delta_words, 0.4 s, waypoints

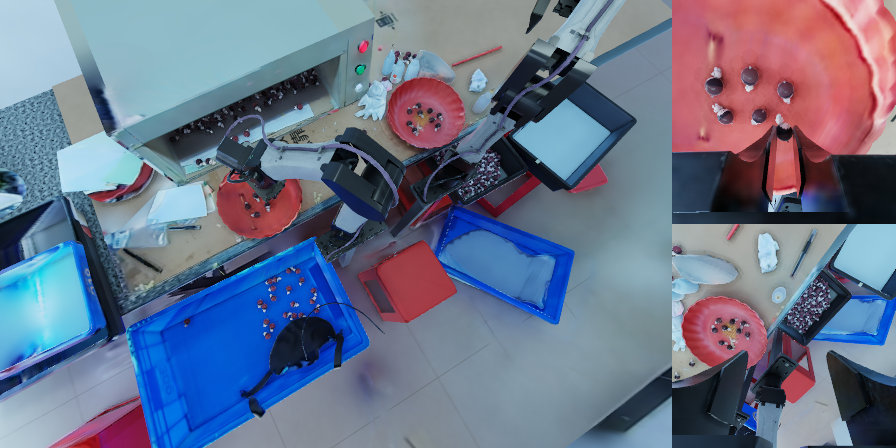R 492 482 583, 18 88 43, 92 0 -39, 87. L -184 745 290, -25 94 22, 71 2 71, 17. Camera 798, 0 97 26, 100 0 0

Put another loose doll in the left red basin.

R right 0 tipaway 0 L right 2 down 19 away 1 tipaway 1 cw 1 tipright 1 close 15
